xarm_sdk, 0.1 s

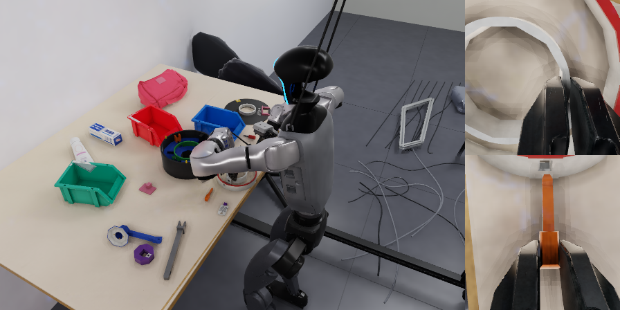R 183 -113 19, 9 72 -69, 99 -12 2, 10. L 185 41 27, -23 -9 -97, -37 93 0, 4. Camera -285 827 881, 40 -66 -64, -85 -52 0
right.set_servo_cartesian([183.0, -112.7, 18.8, 178.7, -46.4, 84.4])
right.set_gripper_position(99)
left.set_servo_cartesian([184.8, 41.2, 27.4, 179.8, -14.4, -158.4])
left.set_gripper_position(45)

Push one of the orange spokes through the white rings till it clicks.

right.set_servo_cartesian([183.4, -109.5, 19.1, 178.9, -46.4, 84.1])
right.set_gripper_position(0)
left.set_servo_cartesian([185.1, 41.5, 27.6, 179.7, -14.4, -158.4])
left.set_gripper_position(0)
